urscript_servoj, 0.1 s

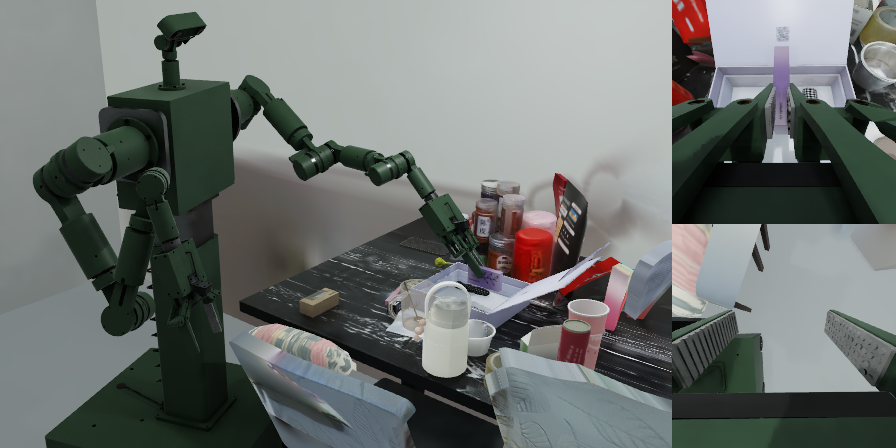R joints 123 -85 73 134 15 -147 -150, 320 -441 101, 31 -1 -95, -2 -100 0, 85. L joints -143 -109 125 -41 -4 51 -19, 791 110 109, 66 -26 -70, -37 -93 0, 10. Camera 1033 -1614 854, -32 88 -34, 94 34 0
servoj([2.1521, -1.4843, 1.2666, 2.3376, 0.2697, -2.5577, -2.6232]) # right
rq_move(0) # right
servoj([-2.5043, -1.8946, 2.1827, -0.7160, -0.0751, 0.8895, -0.3371]) # left
rq_move(226) # left

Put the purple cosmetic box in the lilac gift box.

servoj([-2.4976, -1.8967, 2.1856, -0.6935, -0.0700, 0.8643, -0.3381]) # left
rq_move(233) # left
